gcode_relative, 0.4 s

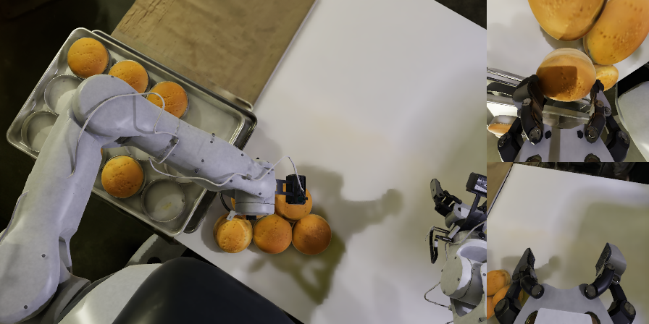R 553 -349 179, 78 21 -59, 24 -97 -2, 119. L 304 35 50, -1 0 -100, -86 -51 0, 85. Camera 227 11 1155, 13 8 -99, 52 -85 0

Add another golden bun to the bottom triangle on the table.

T1 G91 G1 X0.0 Y0.0 Z0.0 A0.0 B0.0 C0.0 S120.2
T2 G91 G1 X0.7 Y-1.8 Z-26.6 A-0.1 B-0.1 C0.0 S82.0
